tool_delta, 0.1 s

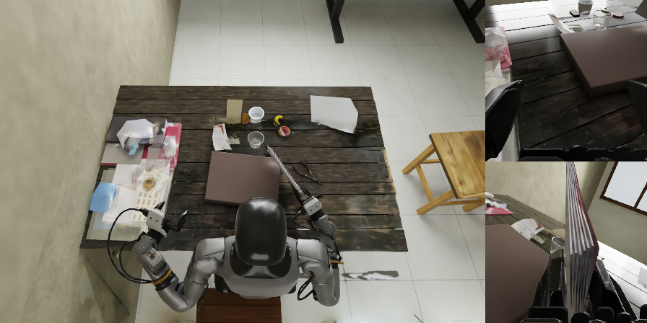R 190 930 392, -52 -6 85, 82 -30 48, 16. L -224 939 313, 38 28 88, 92 -4 -39, 82. Camera 1091, 1 89 46, 100 -1 0

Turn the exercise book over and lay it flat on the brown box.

R500488524505503475484 L500500500500500500500
